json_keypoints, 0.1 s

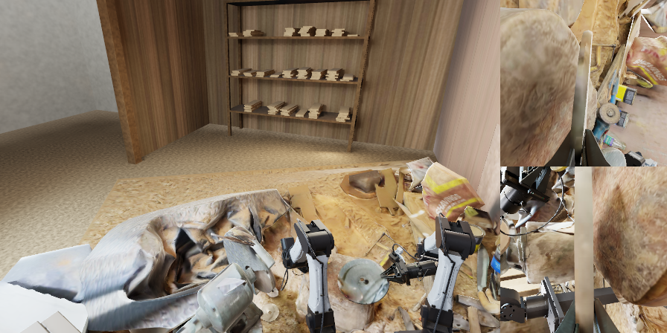R 239 -133 93, 15 92 -37, 14 -39 -91, 8. L 381 125 67, 53 -75 -39, 28 -28 92, 6. Camera -621 455 998, 91 -3 -41, -3 -100 0
{"right": {"points": [220.9, -242.5, 138.1, 236.8, -127.0, 106.3, 240.7, -138.2, 80.4]}, "left": {"points": [317.5, 215.4, 113.8, 384.8, 121.3, 79.1, 377.5, 128.6, 55.2]}}

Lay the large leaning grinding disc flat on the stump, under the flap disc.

{"right": {"points": [241.1, -249.9, 134.6, 274.7, -136.8, 110.6, 274.7, -142.6, 91.5]}, "left": {"points": [322.5, 219.6, 131.7, 390.8, 126.0, 99.0, 386.6, 131.6, 80.3]}}
